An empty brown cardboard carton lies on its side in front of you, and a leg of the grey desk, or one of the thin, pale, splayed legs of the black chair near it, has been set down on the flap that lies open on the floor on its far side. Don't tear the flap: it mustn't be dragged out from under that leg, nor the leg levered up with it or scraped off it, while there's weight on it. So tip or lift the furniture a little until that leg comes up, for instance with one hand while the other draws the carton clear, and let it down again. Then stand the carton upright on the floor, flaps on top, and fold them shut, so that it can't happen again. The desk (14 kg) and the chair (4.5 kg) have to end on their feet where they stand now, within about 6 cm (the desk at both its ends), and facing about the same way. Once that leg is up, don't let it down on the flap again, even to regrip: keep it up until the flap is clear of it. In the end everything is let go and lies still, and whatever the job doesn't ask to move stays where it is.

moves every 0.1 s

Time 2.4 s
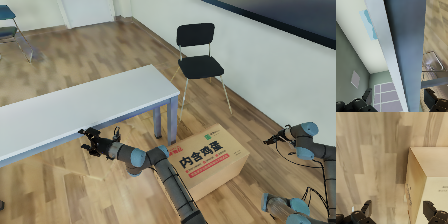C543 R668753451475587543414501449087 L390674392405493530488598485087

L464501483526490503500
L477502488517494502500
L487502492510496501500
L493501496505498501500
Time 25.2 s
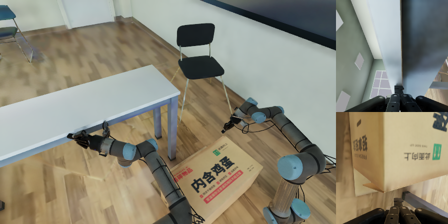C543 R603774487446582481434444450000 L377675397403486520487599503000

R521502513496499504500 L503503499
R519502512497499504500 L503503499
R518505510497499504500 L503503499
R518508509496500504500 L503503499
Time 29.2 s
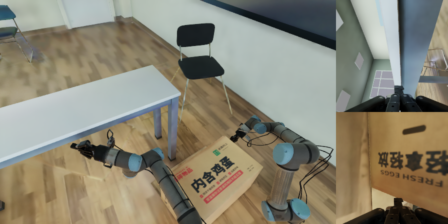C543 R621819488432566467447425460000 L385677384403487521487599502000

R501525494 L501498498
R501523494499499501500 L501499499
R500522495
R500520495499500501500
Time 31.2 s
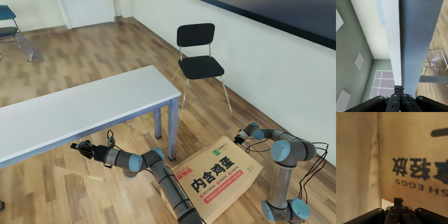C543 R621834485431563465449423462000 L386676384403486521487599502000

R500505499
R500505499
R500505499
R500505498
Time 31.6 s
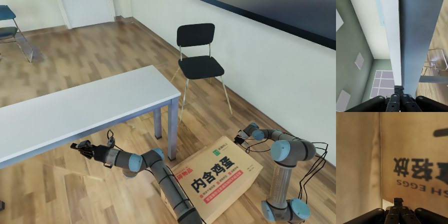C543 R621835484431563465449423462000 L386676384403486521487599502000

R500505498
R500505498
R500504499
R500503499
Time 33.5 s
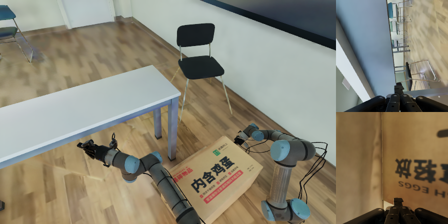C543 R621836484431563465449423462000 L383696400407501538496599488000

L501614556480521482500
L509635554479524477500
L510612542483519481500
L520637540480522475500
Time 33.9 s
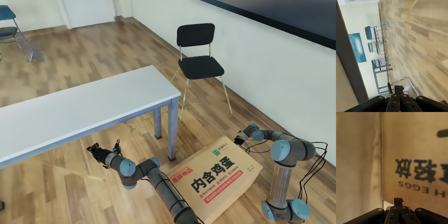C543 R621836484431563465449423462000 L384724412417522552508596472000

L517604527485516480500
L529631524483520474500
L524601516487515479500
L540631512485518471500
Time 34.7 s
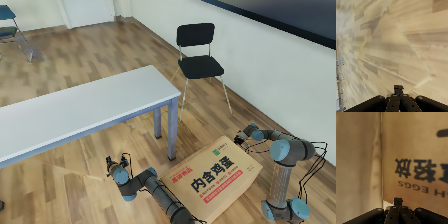C543 R621836484431563465449423462000 L398776421450561561531579447000

L549595488490511473500
L570615478488512463500
L556587480491509471500
L577603469489510462500
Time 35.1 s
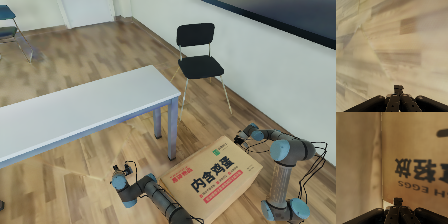C543 R621836484431563465449423462000 L414804417477578558545561435000

L595609458488509454500
L580588463490507461500
L595587454489505454500
L603578448489503450500
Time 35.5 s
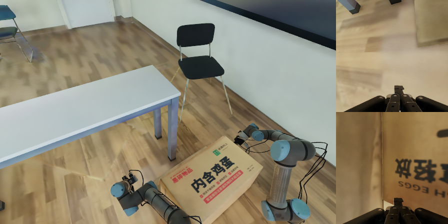C543 R621836484431563465449423462000 L434827408510585552558537427000

L583559457491502459500
L590552452491500455500
L591542451491497453500
L594534449491495450500
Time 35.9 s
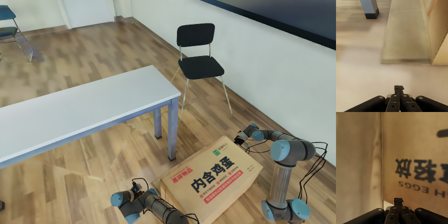C543 R621836484431563465449423462000 L457841397542579545566508425000

L592525451491492449500
L583516455491491452500
L570508462492490456500
L556502469493490463500
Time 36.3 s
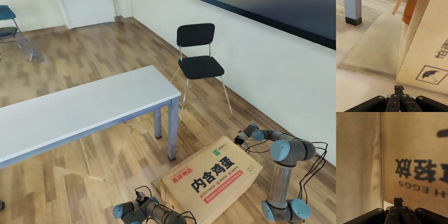C543 R621836484431563465449423462000 L476846387565562544568479429000

L542499477494491470500
L529498484496493478500
L518499490497496486500
L510500494498497492500
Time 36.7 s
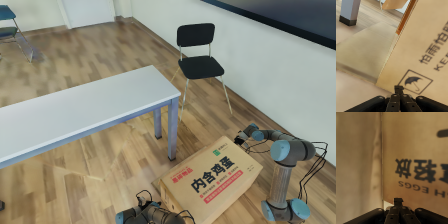C543 R621836484431563465449423462000 L486845382575546547565460435000

L505500496499499496500
L503500498
L501501498
L501501499
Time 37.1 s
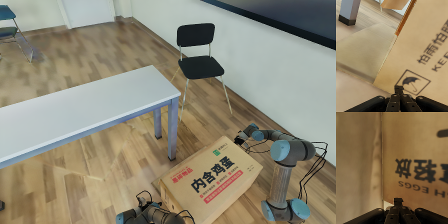C543 R621836484431563465449423462000 L487845381576545547564458436000

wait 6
R498506500 L500502501
R497512499 L501504502
R495517499 L501506503
R494520497 L502507503
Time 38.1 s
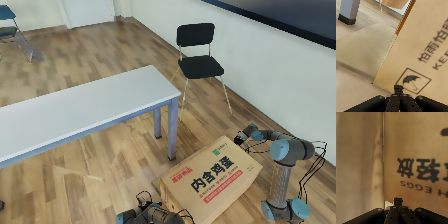C543 R621838484431563465449423461000 L487846381576545547564458436000

R493520497 L503507503
R493519497 L503507503
R494518497 L503506503
R494515498 L502505503
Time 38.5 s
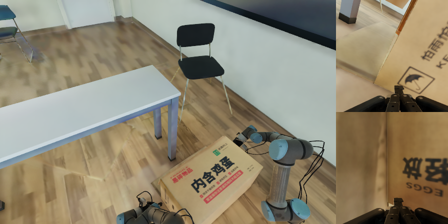C543 R619843484431563465449423461000 L487848382576545547564458436000

R494512496 L503504503
R493510495 L504503504
R492508494 L505502504
R492507494 L506502504
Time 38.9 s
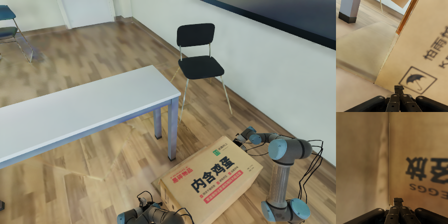C543 R618845483431563465449423461000 L488849383576545547564458436000

R492506494 L506501504
R493505494 L506501504
R493504495 L505501504
R494504495 L505501503
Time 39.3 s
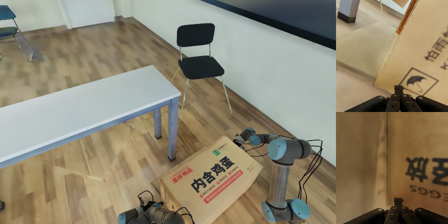C543 R616846482431563465449423461000 L489849384576545547564458436000

R494503495 L504501503
R495503495 L504501503
R495503496 L504501503
R495503496 L503501502
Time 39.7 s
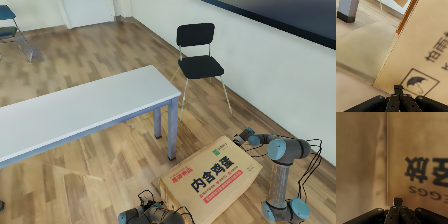C543 R615847481431563465449423461000 L490849384576545547564458436000

R496503496 L503500502
R496503496 L503500502
R496503496 L503500502
R496503497 L503500502
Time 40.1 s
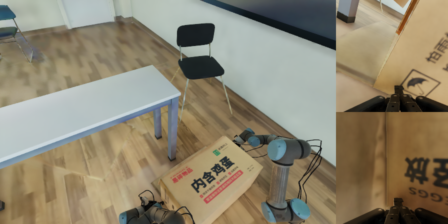C543 R615847480431563465449423461000 L490849384576545547564458436000

R496503497 L503501502
R496503497 L503501502
R496503496 L503501502
R496503496 L504501502
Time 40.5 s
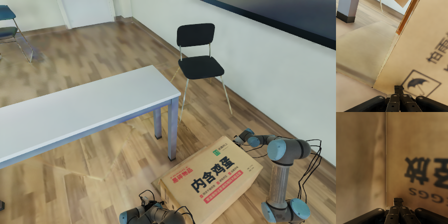C543 R614847480431563465449423461000 L490850385576545547564458436000

R496502497 L503500502
R497502497 L503500502
R498501498 L502500501
R499501498
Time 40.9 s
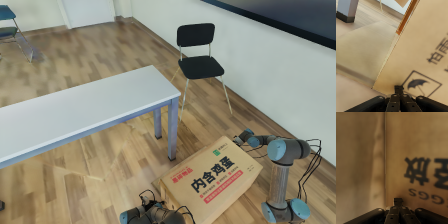C543 R613848480431563465449423461000 L491850385576545547564458436000

R499501498
R499501498
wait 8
R499499498 L501498501
R498498498 L502497502
R498493498 L502493502
R498489498 L502489502
R498484498 L501483502
R497479499 L501478502
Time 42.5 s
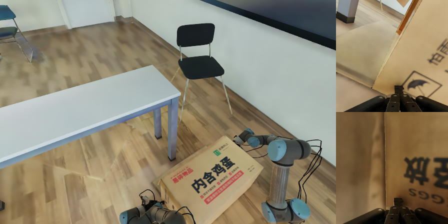C543 R613846479431563465449423462000 L491848385576545547564457437000

R497481499 L501480502
R497479500 L501478503
R497478500 L500477504
R496477500 L500476504
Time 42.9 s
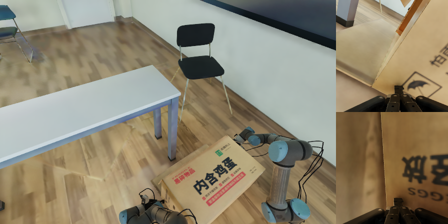C543 R613842480431563465449423462000 L491844385576545547564457437000

R496475500 L500474504
R496474501 L499473504
R496474501 L499473505
R495473502 L499473505
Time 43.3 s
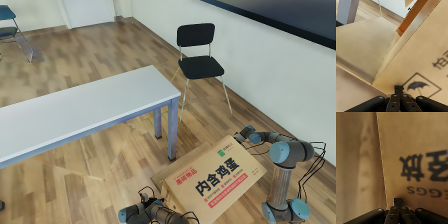C543 R613837480431563465449423462000 L491838386576545547564457437000

R495473502 L499473506
R495473502 L499473506
R494473502 L498473506
R494473503 L498473506
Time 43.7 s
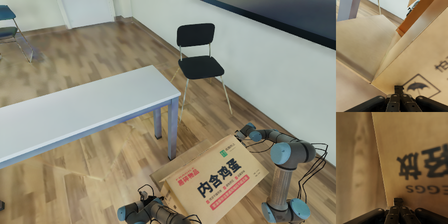C543 R612831481431563465449423462000 L490833387576545547564457437000

R494474503 L498473506
R494474503 L498472507
R494473504 L497472507
R493473504 L497472507
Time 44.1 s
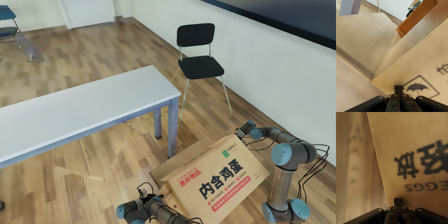C543 R612826482431563465449423462000 L489828387576545547564457437000

R493473504 L497472508
R493473505 L497473508
R493473505 L497473508
R494479504 L498478507
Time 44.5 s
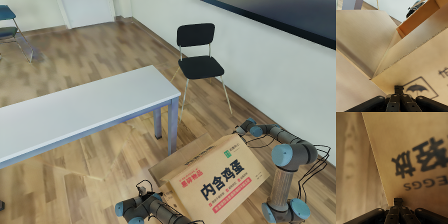C543 R611820483431563465449423462000 L488821389576545547564457437000

R493479504 L497478507
R493479504 L497478508
R493477505 L496476508
R494480504 L497480507
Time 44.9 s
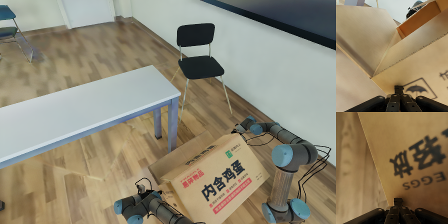C543 R610815485431563465449423462000 L487817390576545547564457437000

R493480504 L497479508
R493479505 L497478508
R492477506 L496476509
R493480504 L497479508
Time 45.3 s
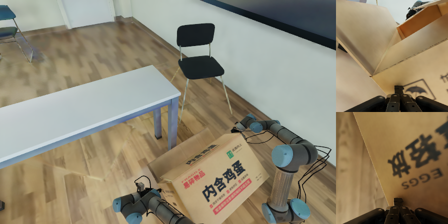C543 R608811486431563465449423462000 L486813392576545547564457437000

R493479505 L497479508
R493479505 L497478508
R492477506 L496476509
R493480505 L497479508
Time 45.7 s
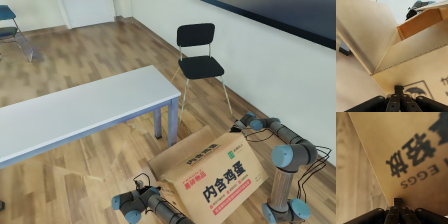C543 R607807488431563465449423462000 L485809393576545547564457437000

R492480506 L496478509
R492480506 L496478509
R491479507 L495477510
R492482506 L496480509
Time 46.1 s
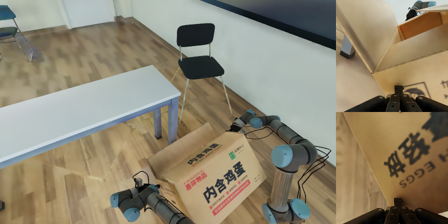C543 R606803489431563465449423462000 L484805395576545547564457437000

R492481506 L496479510
R492480507 L496478510
R491479508 L495477511
R492482507 L496479510
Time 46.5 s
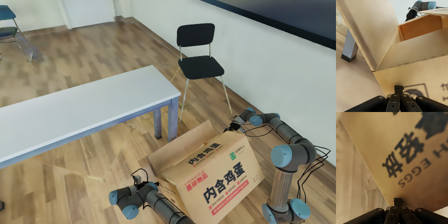C543 R605798491431563465449423462000 L482800397576545547564457437000

R491481507 L495479510
R491481507 L495479510
R490479508 L494478511
R492483506 L496482509
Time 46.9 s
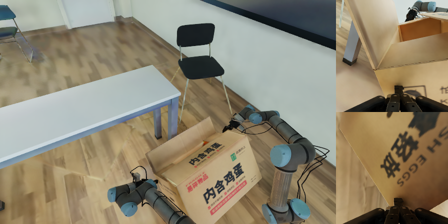C543 R603794493431563465449423462000 L481796399576545547564457436000

R492482506 L496481509
R493482506 L496480509
R494485504 L498484507
R495486503 L499485505
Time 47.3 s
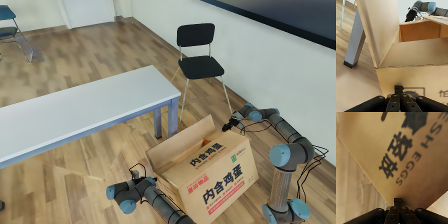C543 R602790495431563465449423462000 L479792401576545547564457436000

R496487501 L500486504
R497490500 L501489503
R497492499 L501491502
R497494499 L501493502
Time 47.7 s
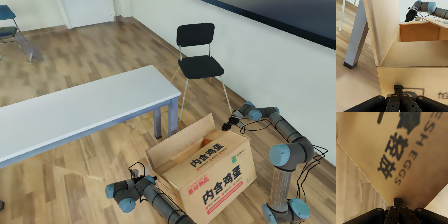C543 R602788495431563465449423462000 L479790401576545547564457437000

R497496499 L501494501
R497497499 L501495501
R497497499 L501495501
R497497498 L501496501
R498498498 L501496501
R498498498 L501496501
R498498498 L501496501
R498498498 L501496501
R498498498 L501496501
R498498498 L501496501
R498498498 L501496501
R498498498 L501496501
R499497497 L503495500
R500496495 L504494498
R502495493 L505493496
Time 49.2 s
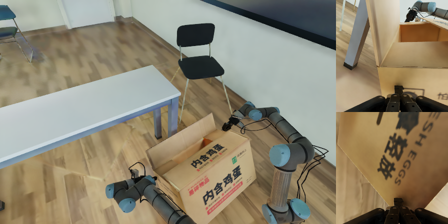C543 R602787495431563465449423462000 L479789401576545547564457437000

R504494490 L507493493
R506493487 L509492490
R508492485 L511491487
R509492482 L513491485
